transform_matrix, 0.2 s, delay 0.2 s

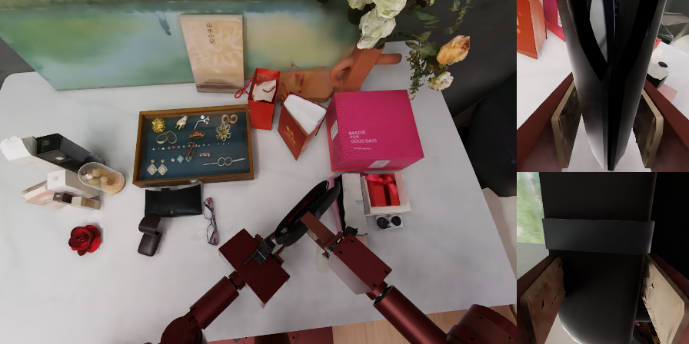R 371 -52 224, 73 63 -27, -19 -19 -96, 39. L 356 -15 128, 63 -72 -29, -69 -69 22, 25. Camera 322 46 683, 33 0 -95, 0 -100 0
right matrix: 0.659 -0.187 0.728 0.371 -0.752 -0.191 0.631 -0.052 0.021 -0.964 -0.267 0.224; gripper: 0.039
left matrix: 0.360 -0.690 0.628 0.356 -0.066 -0.691 -0.720 -0.015 0.931 0.218 -0.294 0.128; gripper: 0.025

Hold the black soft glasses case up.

right matrix: 0.656 -0.167 0.736 0.370 -0.755 -0.163 0.635 -0.052 0.014 -0.972 -0.233 0.224; gripper: 0.054
left matrix: 0.366 -0.689 0.626 0.355 -0.066 -0.690 -0.721 -0.016 0.928 0.222 -0.298 0.126; gripper: 0.013
